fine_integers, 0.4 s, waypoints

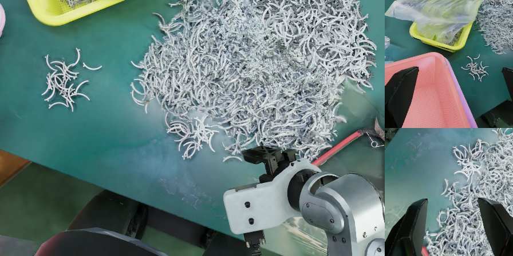R 181 -76 106, -3 48 -88, 78 56 28, 47. L 147 353 259, 72 -37 -59, -45 -90 2, 82. Camera 172 3 743, 5 3 -100, 38 -92 0
18061,-7555,10622,-12204,-25533,-6400,4738,14737,35251,25922,25559,-5894,12833,8180

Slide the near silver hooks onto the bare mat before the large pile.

17473,-1322,5493,-4578,-28866,-2000,3503,14735,35251,25919,25561,-5894,12829,8180
